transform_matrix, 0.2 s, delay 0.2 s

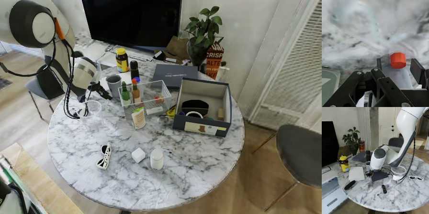R 611 274 18, 48 -17 -86, 31 95 -1, 50. Camera 144 -467 731, 57 43 -70, 61 -79 2
matrix: -0.822 0.308 0.479 0.611 0.260 0.951 -0.165 0.274 -0.506 -0.012 -0.862 0.018; gripper: 0.050

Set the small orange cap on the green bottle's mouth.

matrix: -0.827 0.299 0.476 0.611 0.260 0.954 -0.148 0.278 -0.498 0.001 -0.867 0.017
